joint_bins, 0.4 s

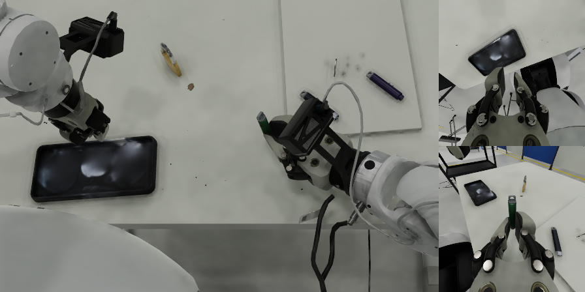R joints -44 -38 -3 -81 -43 -15 -34, 416 -103 81, 46 87 -16, 88 -47 0, 11. L joints 5 -48 9 -109 -3 46 -64, 380 133 148, 12 -4 -99, -35 -94 -1, 18. Camera 3 -215 860, 44 21 -87, 12 -98 -17

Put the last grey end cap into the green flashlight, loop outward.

150 147 129 126 138 101 169 0 134 158 128 111 131 125 142 36
